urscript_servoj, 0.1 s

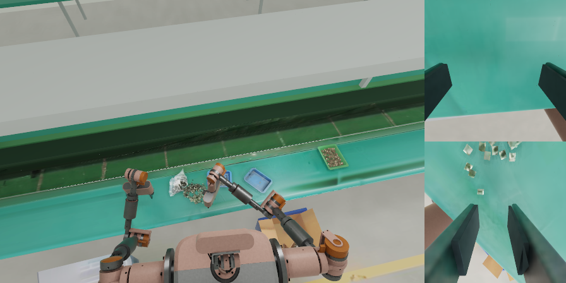R joints 149 -107 -136 -60 34 111 -7, 403 16 45, -1 1 -100, 86 -50 -1, 24. L joints -114 -85 104 -109 -13 132 -19, 446 409 87, -2 0 -100, -1 -100 0, 78. Camera -81 31 1386, 56 -3 -83, -9 -100 -2
servoj([2.5958, -1.8647, -2.3686, -1.0491, 0.5901, 1.9402, -0.1242]) # right
rq_move(175) # right
servoj([-1.9819, -1.4872, 1.8110, -1.9092, -0.2337, 2.3038, -0.3326]) # left
rq_move(0) # left

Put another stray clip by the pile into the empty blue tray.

servoj([2.5925, -1.8787, -2.3776, -1.0285, 0.5879, 1.9231, -0.1213]) # right
rq_move(177) # right
